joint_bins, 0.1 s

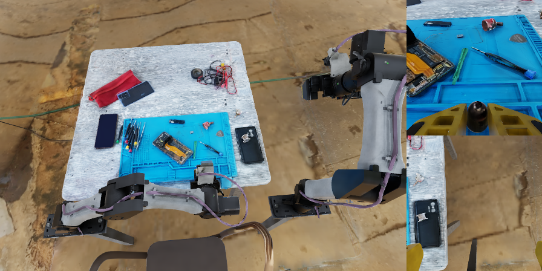R joints -13 76 97 -83 -6 -10, 270 -444 320, 47 0 -88, -2 -100 -1, 94. L joints -90 144 108 -56 -68 -92, 149 -62 54, 93 1 -37, 0 -100 -2, 16. Camera -168 -43 896, 48 -3 -88, -8 -100 -1

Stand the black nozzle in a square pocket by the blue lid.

128 128 128 128 128 128 255 128 130 129 129 127 128 27
